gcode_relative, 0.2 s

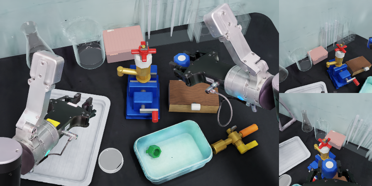R 532 -99 251, 73 49 -47, 56 -83 1, 33. L 488 119 217, 72 -45 -52, -53 -85 0, 19. Camera 98 59 852, 52 -8 -85, -15 -99 0

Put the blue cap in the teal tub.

T1 G91 G1 X-10.5 Y-4.8 Z-10.8 A-0.7 B1.1 C-1.4 S18.2
T2 G91 G1 X7.0 Y-10.3 Z3.3 A0.0 B0.5 C1.8 S18.4
